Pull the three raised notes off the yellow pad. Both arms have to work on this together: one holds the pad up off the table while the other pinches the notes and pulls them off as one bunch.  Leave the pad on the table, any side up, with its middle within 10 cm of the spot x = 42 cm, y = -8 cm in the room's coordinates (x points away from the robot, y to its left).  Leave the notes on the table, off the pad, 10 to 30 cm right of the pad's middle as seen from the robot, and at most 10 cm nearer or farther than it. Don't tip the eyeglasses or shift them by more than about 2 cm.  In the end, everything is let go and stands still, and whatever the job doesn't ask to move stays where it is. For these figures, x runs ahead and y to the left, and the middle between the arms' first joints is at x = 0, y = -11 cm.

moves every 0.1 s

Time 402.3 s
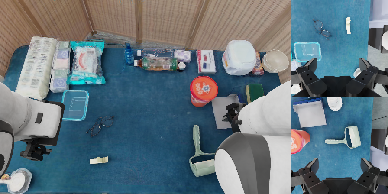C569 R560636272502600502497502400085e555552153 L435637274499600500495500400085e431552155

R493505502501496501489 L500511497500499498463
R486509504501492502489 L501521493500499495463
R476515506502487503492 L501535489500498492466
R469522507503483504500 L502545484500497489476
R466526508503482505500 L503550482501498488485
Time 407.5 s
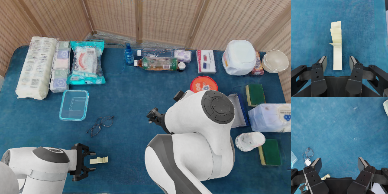C569 R514665284476597508579524443074e561544184 L448708258548588505508501400047e432548215

L501503501
hold
hold
hold
R498503499500498501500 L500500500500500500460
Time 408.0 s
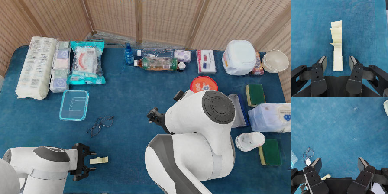C569 R514665284476597508579524443074e562544184 L448709258548587504508500400046e432548216

R496504500500496501500 L500500500500500500460
R491508502501491502500 L500500500500500500460
R488512504502488502500 L500500500500500500466
R486516506502486502500 L500500500500500500475
R485518508502486502500 L500500500500500500484
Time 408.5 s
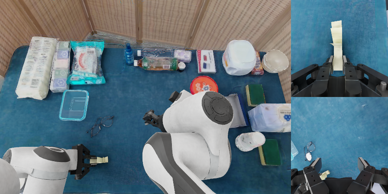C569 R511666284471596507584529453074e561544187 L448709258548588504508500400017e432548216

R484519510502486501500 L502492502500500500484
R484518512503485501500 L505484504500500500484
R484518512503485501500 L512473510
R484517512503486501500 L519463515
R488515511502489501500 L519464513
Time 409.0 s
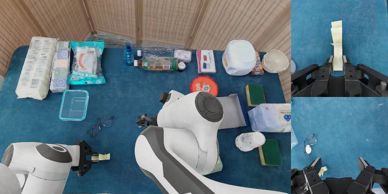C569 R505671284467594504589533470074e558544193 L451704262548588505507501400017e434547212

R488514510502490501500 L525468516
R487514510502489501500 L529474517
R489513509502490500500 L526481514
R488514508502490500500 L530485517497499499490
R487516508502489500500 L531489520497499499490
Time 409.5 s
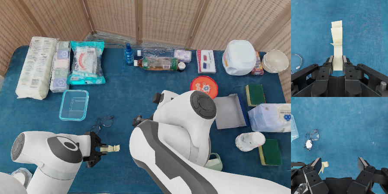C569 R501675285464593502592536482074e555545198 L462697270548587506508503400017e438546205

R489514508502490500500 L526491518497499499490
R489516508502490500500 L528494521497499500490
R489517508502489501500 L529496523497499501490
R490516508502491501500 L525498521497499501490
R491516508502491500500 L524499521497499501490
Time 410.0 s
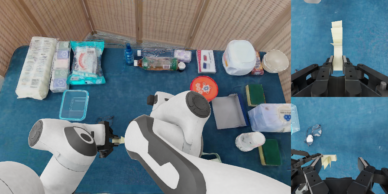C569 R498678285462592499592538494074e552545202 L474694277549587506508503400017e439546209

R492516508502491500500 L520500519497499501490
R493515507502492500500 L517500517497499501490
R493514507502493500500 L514500514497499501490
R494511507501495500500 L509500510498499502490
R494511507501495500500 L507500508498499502490
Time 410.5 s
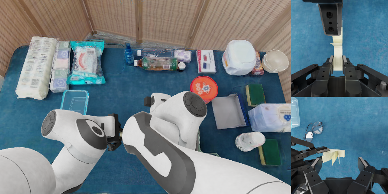C569 R497682285461592498592539502074e549546205 L481694283550587505508502400017e439548214

R494511507501495500500 L505500507
R494512506501495500500 L505499507
R494512506500495499500 L504499506
R493513506500497499500 L502499504
R492513506 L499499502
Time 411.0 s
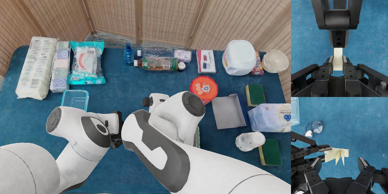C569 R496684285460592497591540506074e547547207 L483694285550587505508502400017e439548215

R492513505 L498499501
R493512505 L497499501
R494509505 L497499501
R495507506 L498499501
R495506506
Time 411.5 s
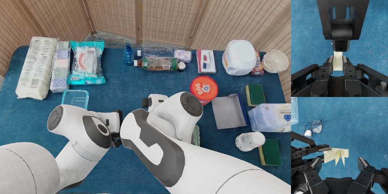C569 R495686285460592496591540506074e545548209 L483694285548587504508500400017e439548216

R495506506
R495506506
R496506505
R497505504
R499503502
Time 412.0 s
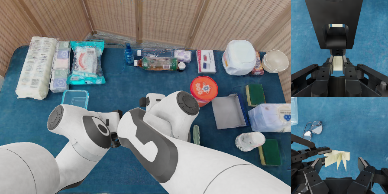C569 R494687286461592496592539507074e544548210 L483694285548588504508500400017e439548216

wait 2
R501498500
R501498500
R501498499
R501498499
R501498499
R501498499
R501498499
R501498499
R500498498
R500498498
R500499498
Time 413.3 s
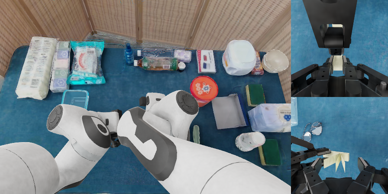C569 R494687287461592497592539507074e543548211 L482693285548588504509500400017e439548216

R501499498
R501500498
R501500498
R501500497
R499500495500500500486
R497500494500500500486
R497500495500500500460
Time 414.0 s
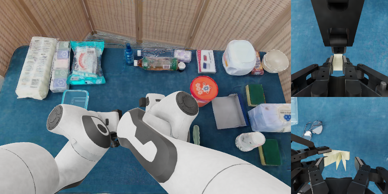C569 R494687286461592497592539508061e543548210 L482693285548588505509500400017e439548215

R498500497500500500460
R499500499500500500460
R500500500500501500460
R500500500500501500460
R500500500500501500465
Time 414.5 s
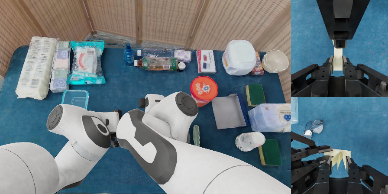C569 R493687285461592496592539508022e544548210 L483693285548587504509500400017e439548215

R500500500500501500473
R500500501500500500482
R500500501500500500491
hold
hold
